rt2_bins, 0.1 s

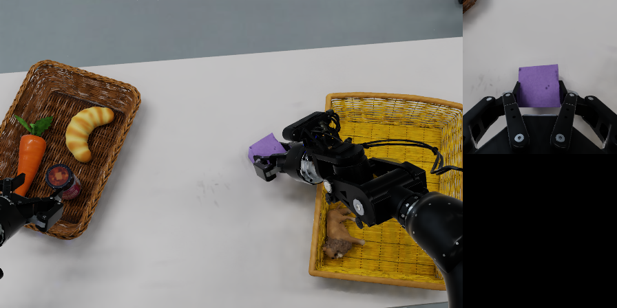R 516 -49 47, 45 44 -78, 48 -86 -20, 58. L 439 375 162, 64 -30 -71, 43 90 1, 74. Camera 99 56 1167, 35 -2 -94, -7 -100 0

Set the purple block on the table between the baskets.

0 126 127 132 128 128 128 21 128 128 128 128 128 128 38
